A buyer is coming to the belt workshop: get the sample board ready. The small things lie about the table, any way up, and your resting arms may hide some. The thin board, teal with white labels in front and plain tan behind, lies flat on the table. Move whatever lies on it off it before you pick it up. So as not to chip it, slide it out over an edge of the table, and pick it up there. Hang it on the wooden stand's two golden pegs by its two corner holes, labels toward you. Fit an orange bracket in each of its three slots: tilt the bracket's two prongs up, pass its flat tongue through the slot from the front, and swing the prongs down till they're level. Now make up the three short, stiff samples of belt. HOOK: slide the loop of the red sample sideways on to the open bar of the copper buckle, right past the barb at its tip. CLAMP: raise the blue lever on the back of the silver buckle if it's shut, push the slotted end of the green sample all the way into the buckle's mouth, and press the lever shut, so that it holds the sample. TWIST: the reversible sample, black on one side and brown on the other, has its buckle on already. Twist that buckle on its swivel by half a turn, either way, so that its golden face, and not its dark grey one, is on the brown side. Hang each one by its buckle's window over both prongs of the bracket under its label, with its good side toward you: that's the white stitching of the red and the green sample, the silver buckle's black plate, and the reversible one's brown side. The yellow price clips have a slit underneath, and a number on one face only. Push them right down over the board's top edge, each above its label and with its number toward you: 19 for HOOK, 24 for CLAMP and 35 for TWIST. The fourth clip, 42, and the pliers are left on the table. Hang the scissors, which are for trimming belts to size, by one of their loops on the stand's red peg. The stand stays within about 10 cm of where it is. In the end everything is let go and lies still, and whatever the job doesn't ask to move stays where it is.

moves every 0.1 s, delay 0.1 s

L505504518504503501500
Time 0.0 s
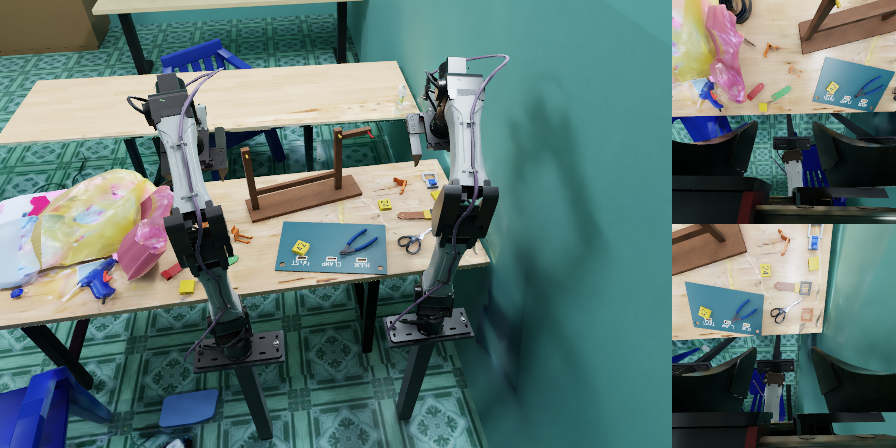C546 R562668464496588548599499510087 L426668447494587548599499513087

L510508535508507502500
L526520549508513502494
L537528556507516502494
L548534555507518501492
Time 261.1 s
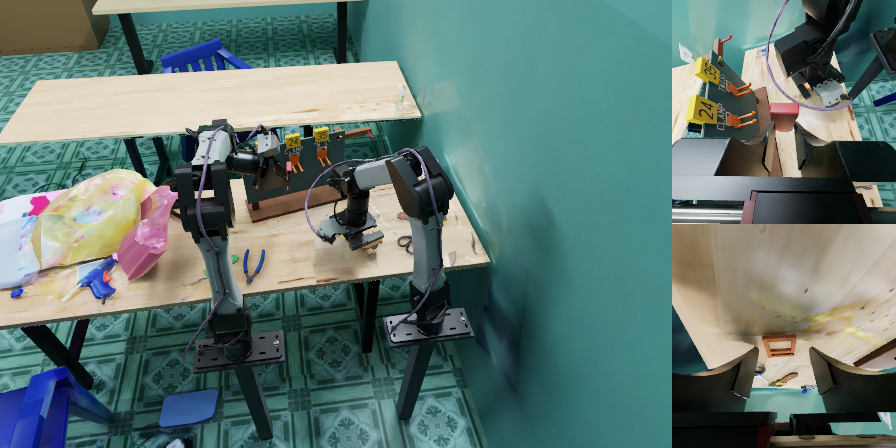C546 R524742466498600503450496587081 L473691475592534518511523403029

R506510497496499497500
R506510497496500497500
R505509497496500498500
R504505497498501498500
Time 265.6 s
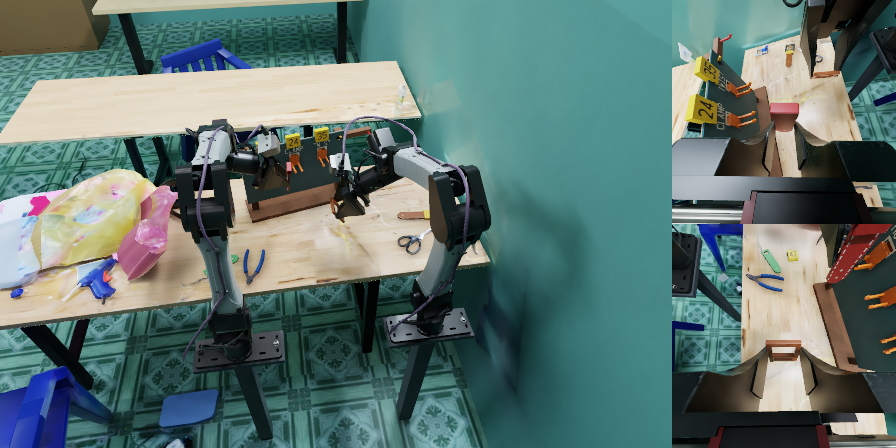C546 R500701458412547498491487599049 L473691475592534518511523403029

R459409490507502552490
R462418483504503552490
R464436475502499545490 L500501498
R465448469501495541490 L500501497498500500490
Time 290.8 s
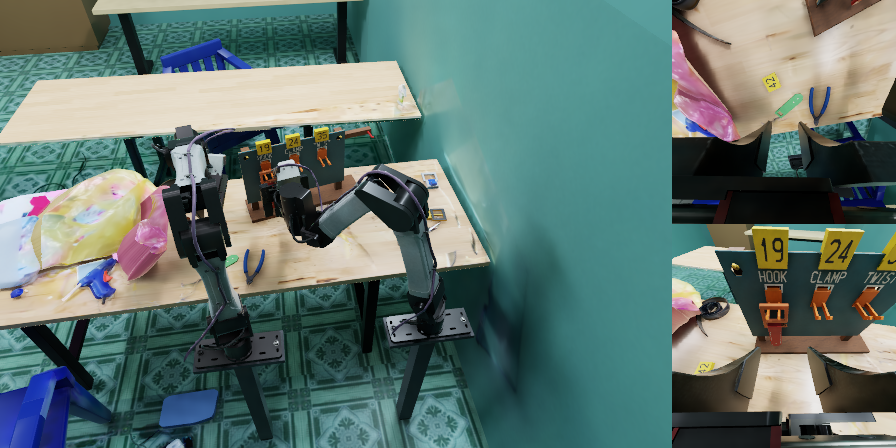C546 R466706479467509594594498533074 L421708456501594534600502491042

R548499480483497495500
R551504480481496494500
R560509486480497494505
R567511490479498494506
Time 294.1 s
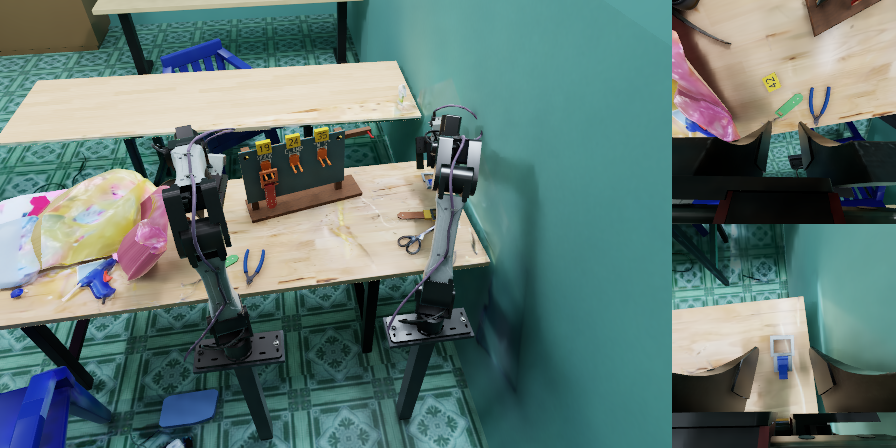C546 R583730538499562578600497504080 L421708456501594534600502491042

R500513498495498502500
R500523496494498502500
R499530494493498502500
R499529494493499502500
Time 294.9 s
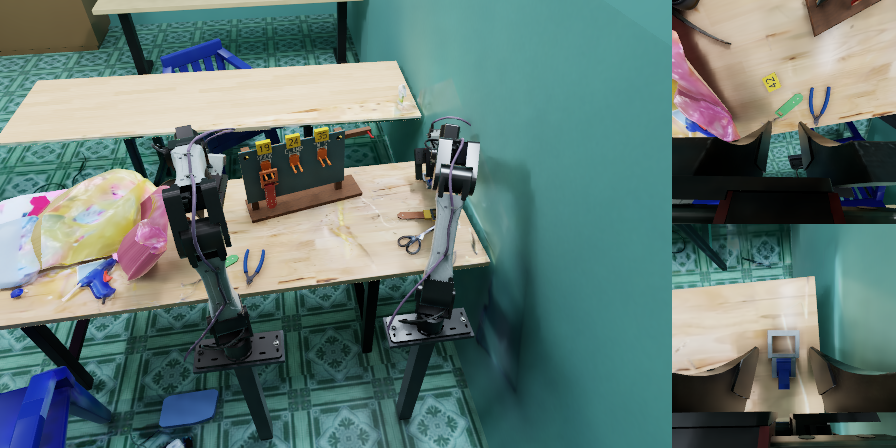C546 R583742537496570572600500506080 L421708456501594534600502491042

hold
hold
hold
R500501499499500500460
R500501499499500500460
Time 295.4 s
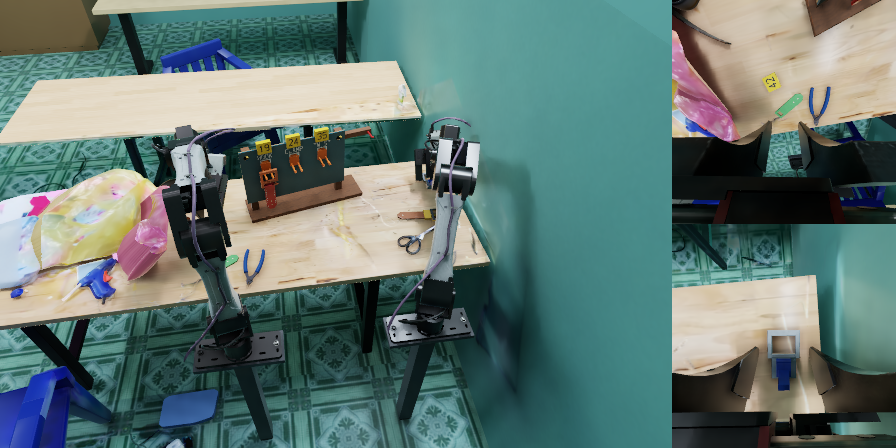C546 R583742537495570571600500506073 L421708456501594534600502491042

R500501499499500500472
R500501499499500500488
R500501499499500500488
R500501499499500500488
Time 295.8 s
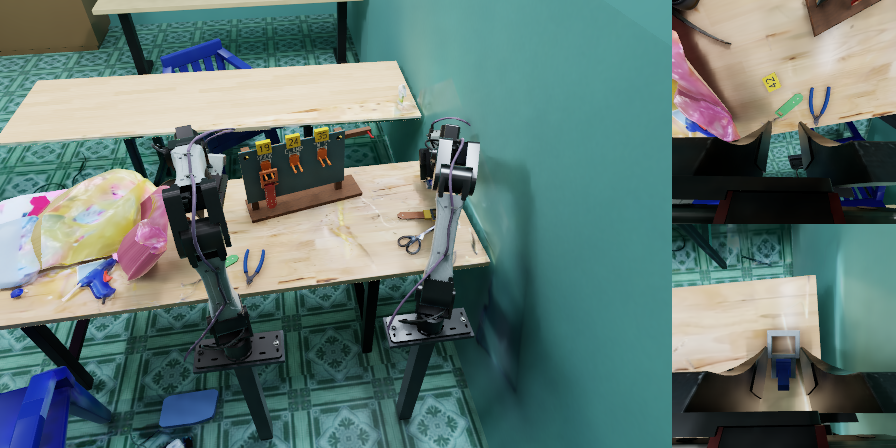C546 R583742537495570571600500507050 L421708456501594534600502491042

hold
hold
hold
hold
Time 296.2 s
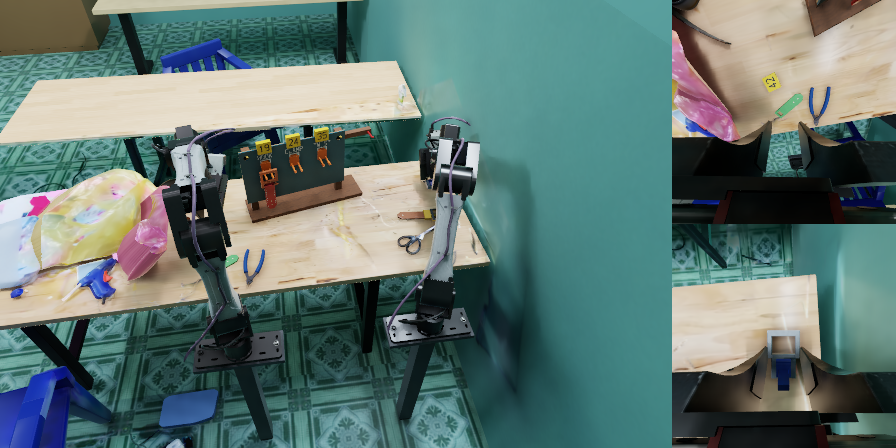C546 R583742537495570571600500507050 L421708456501594534600502491042

R499486497 L522495521512491486500
R498470495 L545491542524483471500
R499457498501500500490 L566490541527477456500
R500445502504501499490 L580486532527477447500
R500444507508501500490 L580471522524480442500
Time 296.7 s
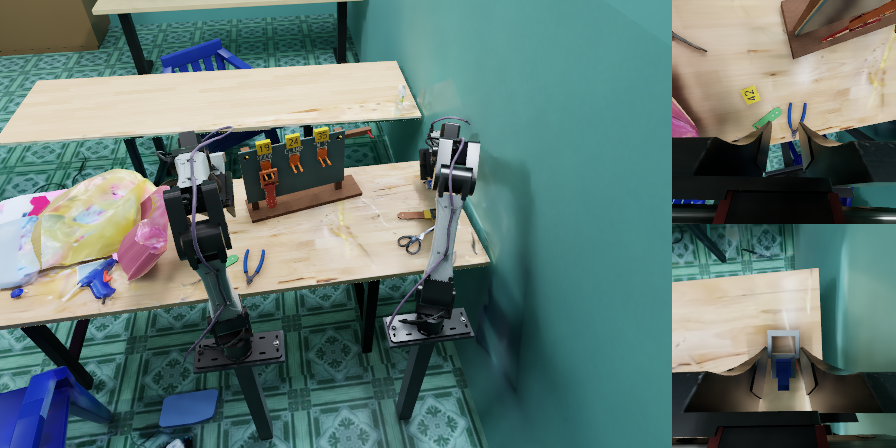C546 R583742535494574567600501507050 L432712461517587547597477507042

R500446510510502501490 L575458518521483440500
R481451506512502506490 L568450518516488438500
R463454502514503512490 L566449515512493437500
R443453485514502517490 L564461507500499436513
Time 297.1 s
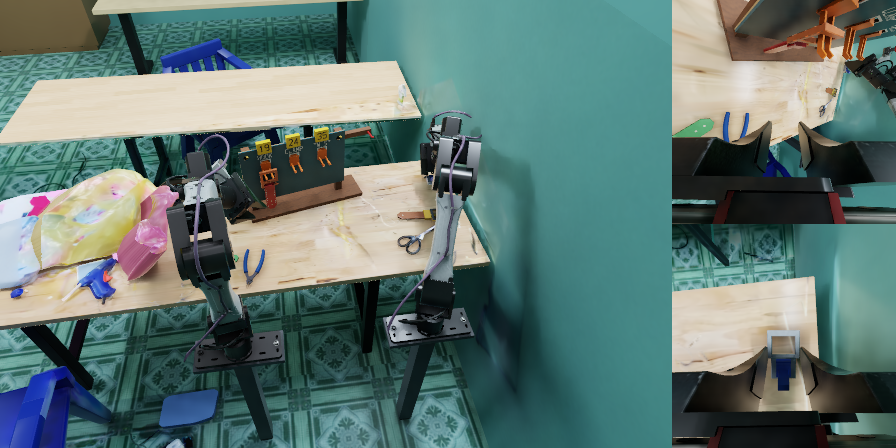C546 R582737535494573568600504505050 L453709464546561564567428520042

R430452475514501521490 L562472498491505436513
R423452466514500523490 L552482490482511441516
R425453462514500525490 L542493482476515447509
R429458458512501527490 L527491483480513461510
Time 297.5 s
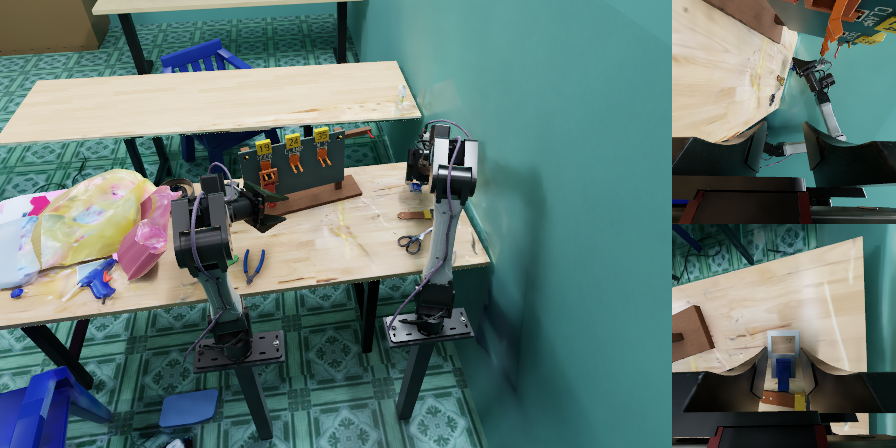C546 R564734520482571568597522503050 L470709464574533559513407535060

R431462457509501529490 L516489485487509473505
R428464459507500532490 L509484490496506484500
R424463461506500534490 L506487492501504491500
R421461466505499536490 L505490494502504495500
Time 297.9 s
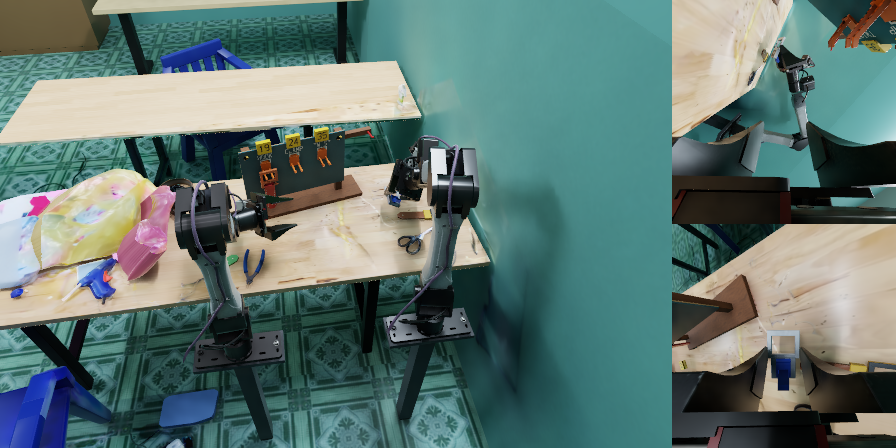C546 R545731502465566566589547500050 L475709461584520551490414551067

R418458469505499538490 L504494494503503497500
R416462468500497540490 L504496494503503498500
R414466462495495541490 L504497494503503499500
R421464459490493540490 L504498495502502499500
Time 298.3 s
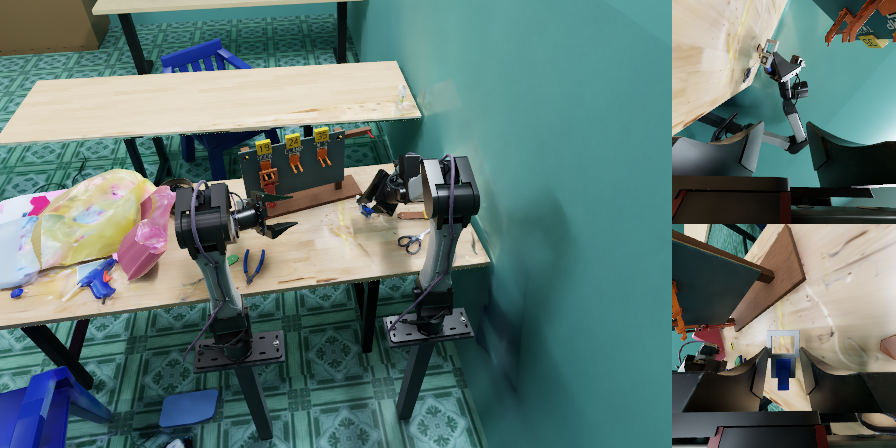C546 R521729488444557561569572496050 L475707461585517550488414550067

R428459456487492539490 L503499497
R436456459483491537490 L501500498
R441457459480490537490
R441457461475486536490
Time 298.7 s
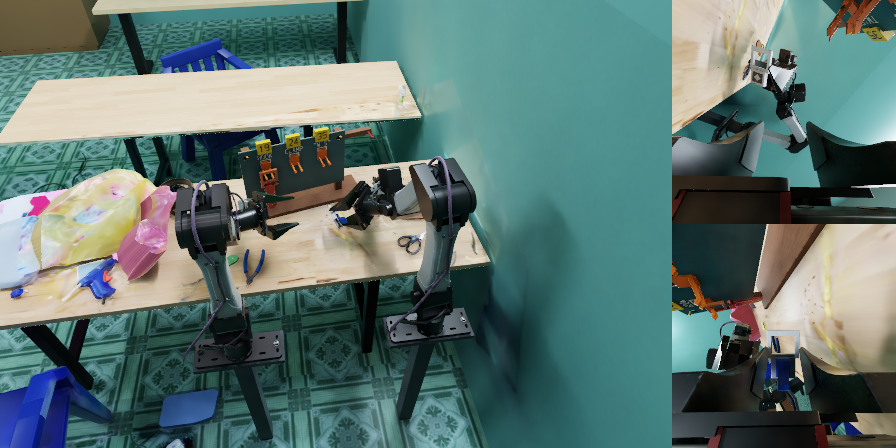C546 R501725474424547545544588482050 L476706460586515549488414549067

R440461461469483535490
R448471480465482530490
R457471501465483527490
R469472515476486521490
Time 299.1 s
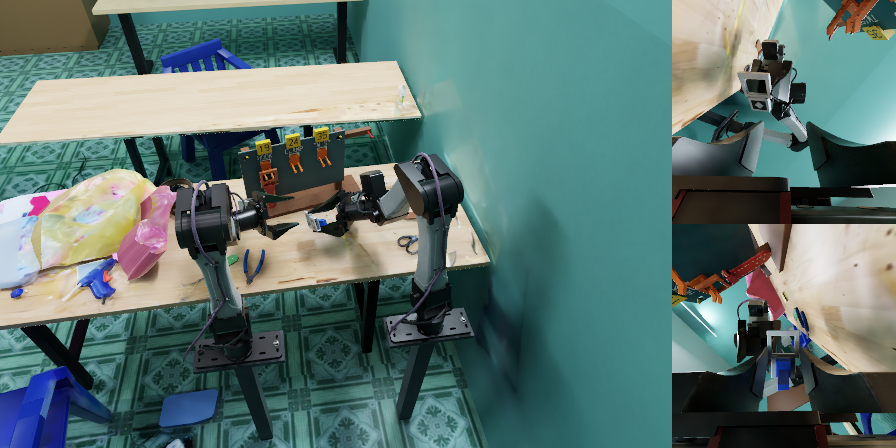C546 R485721466408535519523586454050 L476706460586515548488413549067

R477476512485488516490
R487479502493491511490
R492482496498493508490
R495483493501495506490
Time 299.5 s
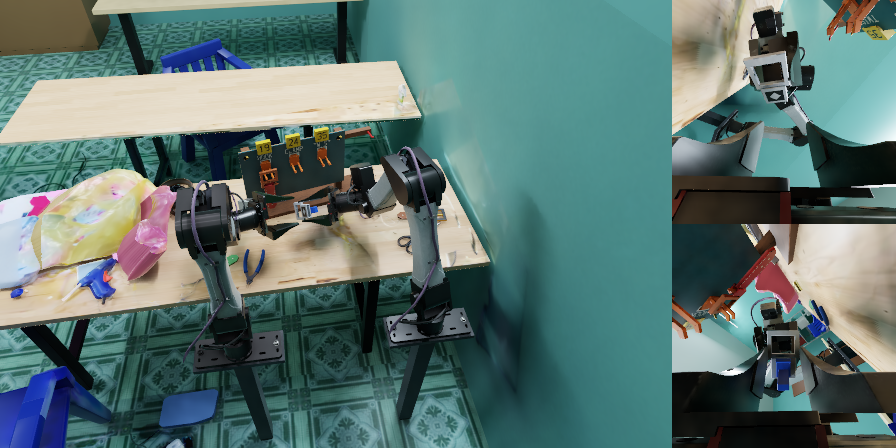C546 R479719472404526506517578440050 L476707460586515548488414549067

R495485494502496505490
R495486495503497505490
R495487496503497505490
R496488496503497504490
